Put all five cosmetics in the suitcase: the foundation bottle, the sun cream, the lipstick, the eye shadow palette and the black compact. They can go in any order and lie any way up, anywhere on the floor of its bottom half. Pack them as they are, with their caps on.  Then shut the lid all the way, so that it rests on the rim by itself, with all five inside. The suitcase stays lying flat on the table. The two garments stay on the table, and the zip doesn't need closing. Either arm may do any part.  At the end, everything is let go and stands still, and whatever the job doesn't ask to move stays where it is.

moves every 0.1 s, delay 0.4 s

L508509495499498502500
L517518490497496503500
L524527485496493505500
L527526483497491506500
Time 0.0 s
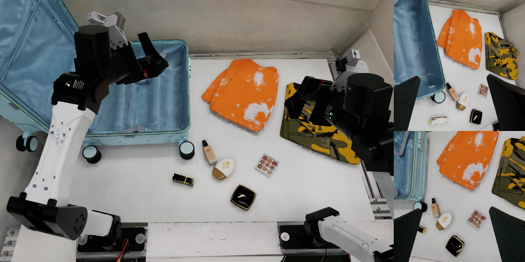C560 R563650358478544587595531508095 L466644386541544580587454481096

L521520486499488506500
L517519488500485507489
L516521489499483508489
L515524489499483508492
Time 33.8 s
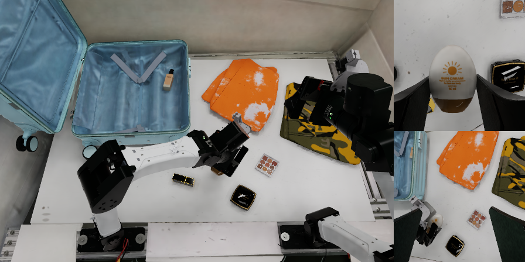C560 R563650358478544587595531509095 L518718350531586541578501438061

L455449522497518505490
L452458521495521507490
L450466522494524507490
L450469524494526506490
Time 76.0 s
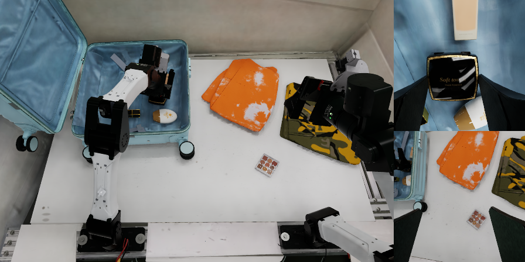C560 R563650358478544587595531509095 L458726426508586550597504478077

L501495500
L500498499
L499499498
L499499498
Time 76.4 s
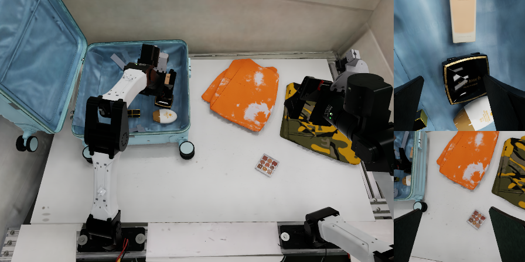C560 R563650358478544587595531509095 L459726427512586550597501476086

hold
hold
hold
hold
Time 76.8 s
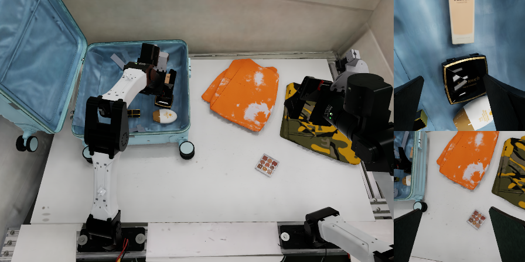C560 R563650358478544587595531509095 L459726427512586550597500476086

hold
L500498500
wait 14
R506495501501503500500 L500485497501503500500
R512491502503505501500 L500471495501507500500
R518486502504508501500 L503457491501509500500
R523481502505510501500 L506446490502511500500
R523476501507510501500 L509443488502512499500
R518479500506507501500 L508458488500510499500
R518481500505508501500 L512466483498510499500
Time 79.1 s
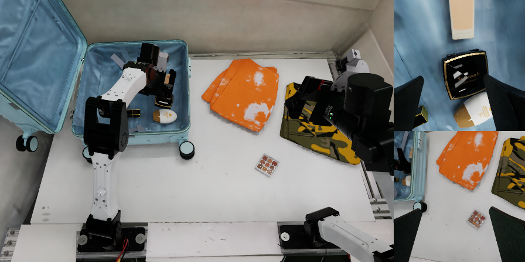C560 R564650358479544587595531507095 L459724425512587549597501475086

R519481501505508501500 L516471479497511499500
R521478501506509501500 L521469474496512499500
R517483501505507501500 L521472479498511498500
R510489500503504500500 L527469477499510498500
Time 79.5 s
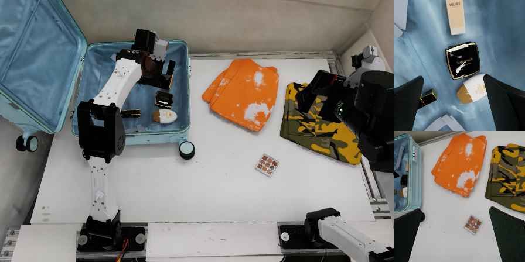C560 R570646359487540591595532500095 L459707424514584552595503469086

R504493500 L530471474499510498500
R502493500 L534471471499510499500
R502493500 L529477476499508498500
R502493500 L530480476499507498500
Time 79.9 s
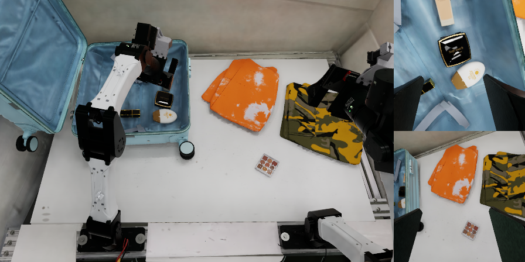C560 R576642360494536593594532494095 L462700419517586549593503462086

R501495500 L530483475499506498500
R501498500 L535485472499506499500
L532488476499504499500
L533490476499503499505
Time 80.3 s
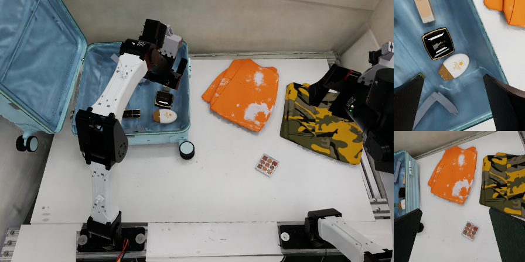C560 R576641360494536593594532493095 L471692412521586547589502455086

L531494476499501499505
L534496474499501499500
L529497478
L531501475
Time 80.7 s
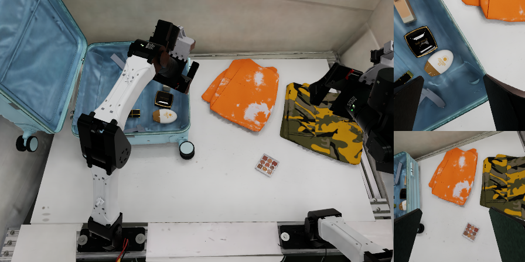C560 R576640360494535594594533494095 L480688405525586545586502449086

L530507476498500500500
L534512473
L530511478
L531511479
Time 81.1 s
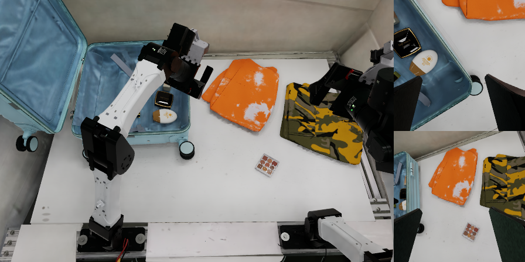C560 R576640360494535594594533494095 L489685399527585545585501447090

L530510481
L535512478501498499500
L531510483
L533511482501499499505
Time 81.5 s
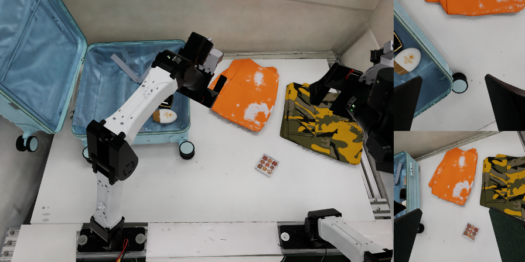C560 R576640360494535594594533494095 L499686391528586543583501445090

L532511483501498499505
L536515481
L531516484
L533521483
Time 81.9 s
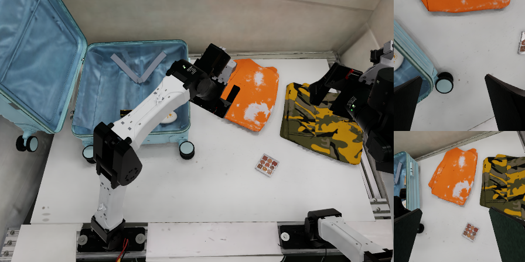C560 R576640360494535594594532494095 L509689383528586542583501444091

L533527485499497501500
L537533482499497501500
L533534485499497502500
L533536484499498502500
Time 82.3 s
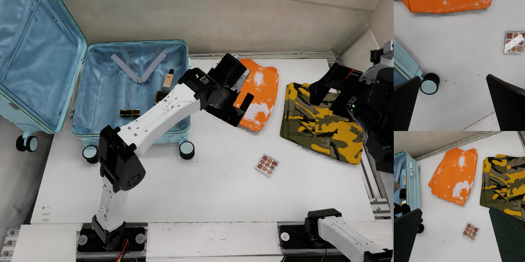C560 R576640360494535594594532494095 L517688376529585543582501443095

L532536485499497502500
L535539482499497502500
L530537485498497503500
L531539484499497502500
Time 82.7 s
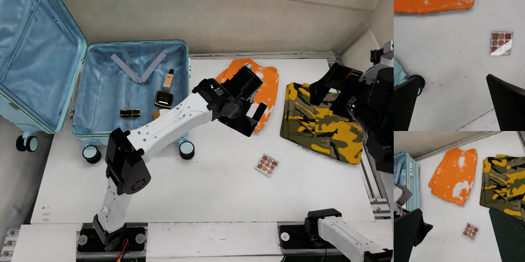C560 R576640360494535594594532493095 L526691369530585544582500443095

L531537485500497501500
L536536484501497500500
L531533486
L531539487
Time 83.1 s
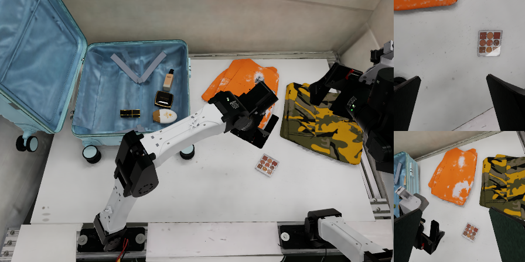C560 R576640360495535594594532493095 L534697363529586543582501443095

L530540490
L532540491
L529535491501499500500
L525535495
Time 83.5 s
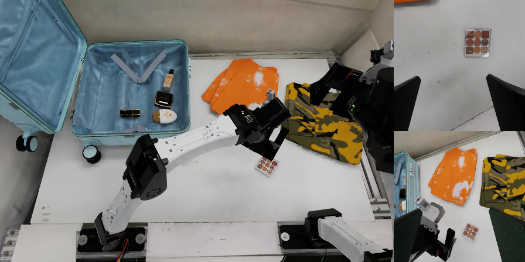C560 R576640360495535594594532493095 L541703358529586543582501443095

L520532500
L517531505
L516530505
L514529504
